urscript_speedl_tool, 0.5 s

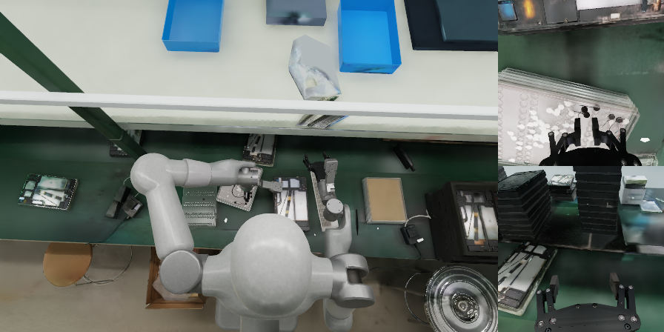R 277 1084 388, -11 29 95, 99 -1 12, 71. L -16 1217 261, 0 100 0, -3 0 -100, 16. Camera 1282, -1 95 30, 100 1 0

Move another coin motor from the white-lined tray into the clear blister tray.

speedl(in_tool([0.000, 0.000, 0.000, 0.00, 0.00, 0.00]), a=5) # right
rq_move(0) # right
speedl(in_tool([0.000, 0.002, 0.022, 0.00, 0.00, 0.00]), a=5) # left
rq_move(200) # left
